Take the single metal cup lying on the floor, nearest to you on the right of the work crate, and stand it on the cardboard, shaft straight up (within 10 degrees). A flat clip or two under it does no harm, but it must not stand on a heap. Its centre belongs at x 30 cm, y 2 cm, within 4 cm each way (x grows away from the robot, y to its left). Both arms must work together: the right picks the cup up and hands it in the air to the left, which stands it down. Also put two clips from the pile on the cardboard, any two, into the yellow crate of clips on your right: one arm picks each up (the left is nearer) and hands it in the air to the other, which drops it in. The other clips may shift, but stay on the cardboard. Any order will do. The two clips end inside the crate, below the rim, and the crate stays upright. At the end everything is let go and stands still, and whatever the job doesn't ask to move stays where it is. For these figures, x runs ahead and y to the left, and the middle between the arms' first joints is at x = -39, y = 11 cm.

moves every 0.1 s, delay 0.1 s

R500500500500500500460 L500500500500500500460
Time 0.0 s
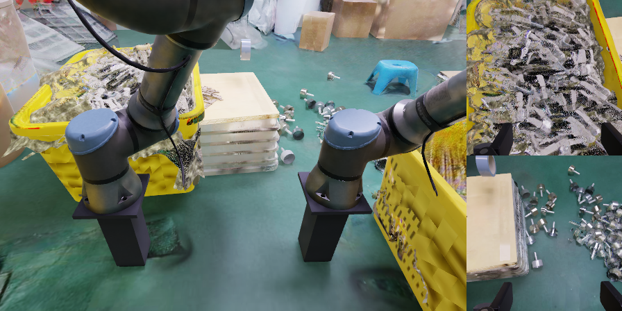C537 R585531488499586550600499504087 L401532483497586550600502503087

R500500500500500500460 L500500500500500500460
R500500500500500500460 L500500500500500500460
R500500500500500500461 L500500500500500500464
R500500500500500500477 L500500500500500500478
R500500500500500500483 L500500500500500500489
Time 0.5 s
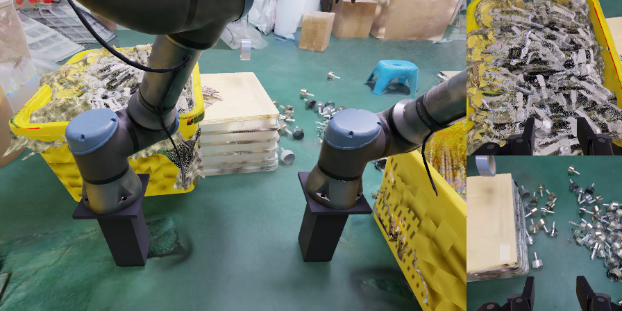C537 R585531488499586550600499504040 L401532483497586550600502503040

R500500500500500500495
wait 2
R497501502499500501500
R489504507497499504500
R477508515494499509500
R466512523492498514500
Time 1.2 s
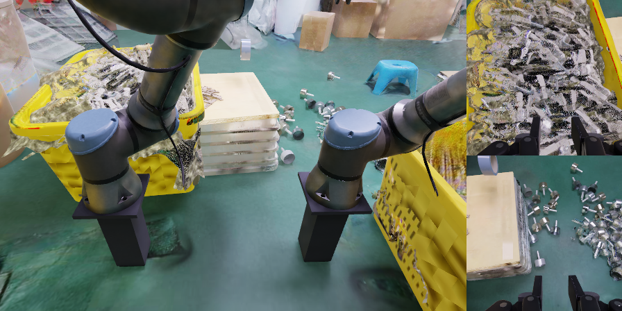C537 R582532490494588547600504505030 L401532483497586550600502503035

R457516531490498518500
R452518537488498521500
R451518542487499524500
R452518546486499527500
R456517549487499528500
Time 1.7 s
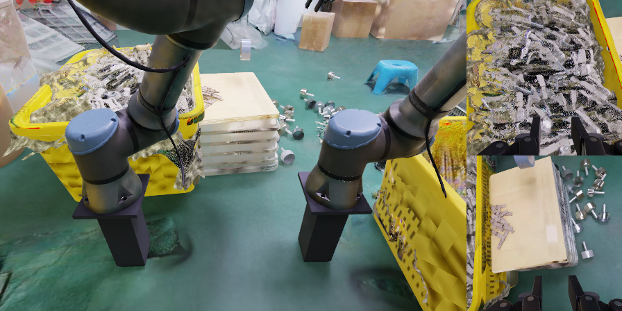C537 R561540507462588530592538504030 L401532483497586550600502503035

R462516551488500528500
R471514550489501527500
R479512547490501526500
R486510542491501524500
R492508536493501520500
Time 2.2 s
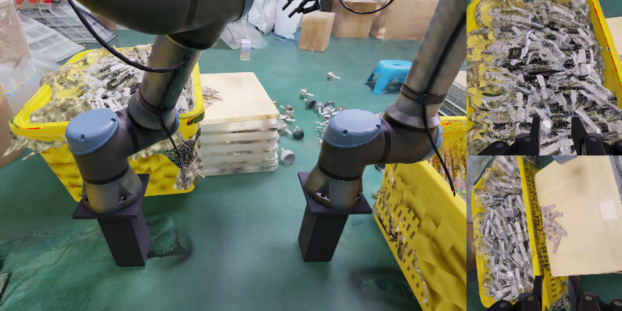C537 R548546527431570517571571495030 L401532483497586550600502503035

R497506528495501515500
R499503517497501509500
R500501507499501504500
R500500502
hold
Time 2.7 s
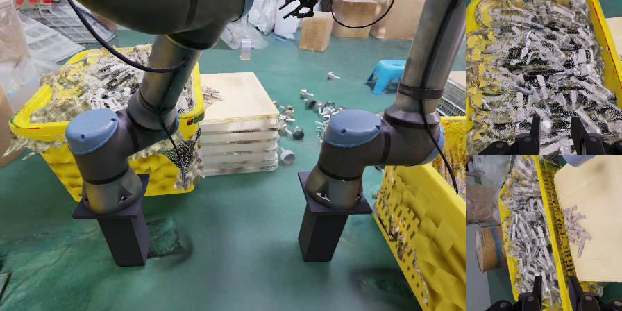C537 R547548536420558515557582490030 L401532483497586550600502503035

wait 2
L500501502499502500500
L501503510498506502500
L502508521495513504500
L505514534492521506500
L510523545490528507500
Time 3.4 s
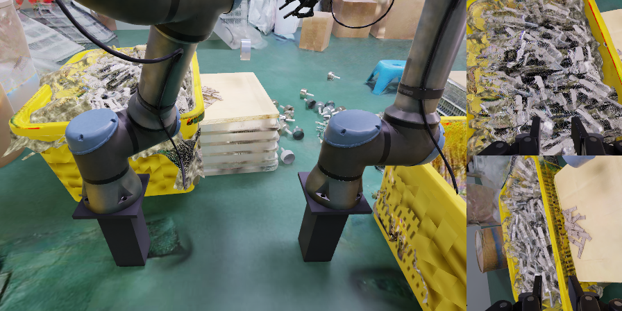C537 R547548536420558515557582490030 L402534488499588547600505492035

L519531556489533509500
L530541565488537511500
L543551572487541512500
L557562574487544513500
L571571572487546514500
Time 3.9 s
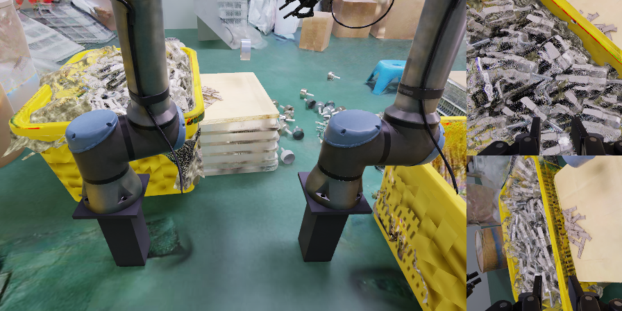C537 R547548536420558515557582490030 L415551515506596528578513439035

L585579565488546514500
L594584555489545514500
L599587542490543513500
L597584530491540512500
L590578517492535511500
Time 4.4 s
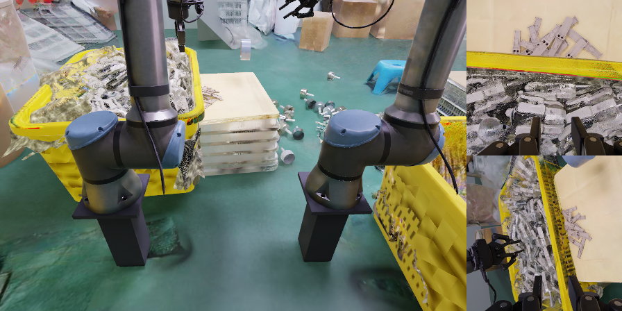C537 R547548536420558515557582490030 L460592542495600507509507401035

L576567508494529509500
L559552502495522507500
L536532500497514504500
L516514500499506502500
L503504500
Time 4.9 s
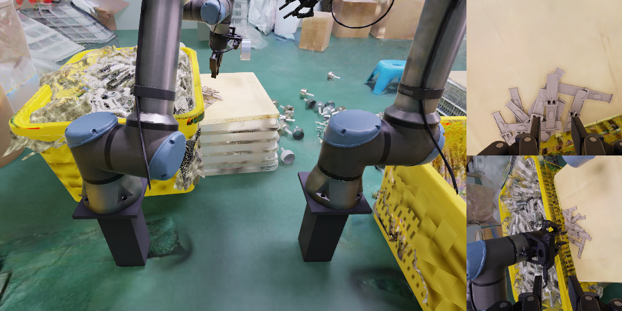C537 R547548536420558515557582490030 L484613544487599503477500403035

hold
hold
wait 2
L498519501
L494554501500501500500
L492567500
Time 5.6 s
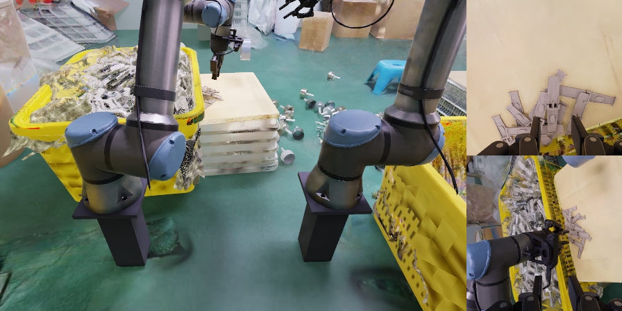C537 R547548536420558515557582490030 L483620544487599504477500403035

L494544499
L498513499
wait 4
L499500501
L499501501
L499502501
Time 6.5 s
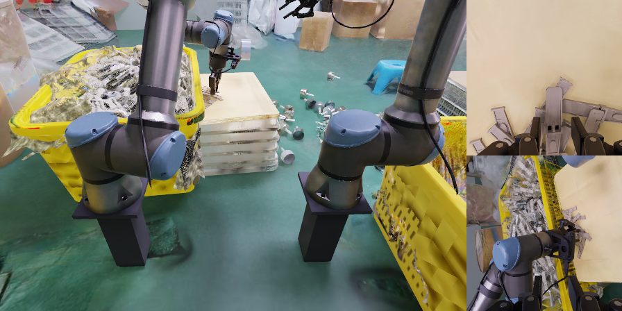C537 R547548536420558515557582490030 L482631544487599503476500403034

L500503500
L500504500
L500504499
L500504500
L500504500
